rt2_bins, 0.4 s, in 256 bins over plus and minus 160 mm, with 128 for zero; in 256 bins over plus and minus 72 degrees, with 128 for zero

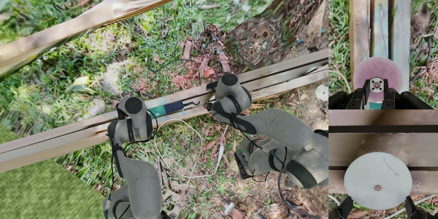R 276 -213 124, -26 0 -97, 0 -100 0, 86. L 354 212 207, -1 2 -100, 100 -2 -1, 26. Camera 206 126 1507, 11 -3 -99, -28 -96 0

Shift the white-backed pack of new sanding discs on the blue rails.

0 123 129 128 128 128 128 32 129 128 138 128 128 128 255
